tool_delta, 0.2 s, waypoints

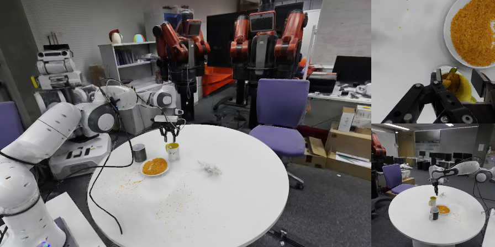R -140 588 1059, -5 97 -22, -97 0 22, 47. Camera 748, -3 41 91, 100 7 0

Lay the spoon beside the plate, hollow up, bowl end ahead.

R499502503499502504499
